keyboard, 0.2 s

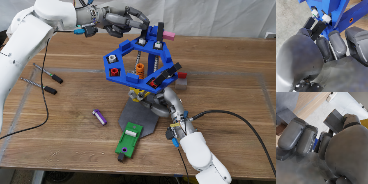R 16 689 525, -93 17 31, -32 0 -95, 31, tips -31 -146 235, -29 -189 237, -7 -141 131, 15 -145 126, 32 -144 124. L 27 486 634, 86 36 -36, 19 43 88, 14, tips -46 149 235, -45 172 235, -18 134 146, 1 139 144, 16 150 121. Camera 853, 0 79 61, 100 -1 0

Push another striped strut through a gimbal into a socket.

R> r1 x31 L> f1 z15 thumb -3 -6 2 index -2 5 2
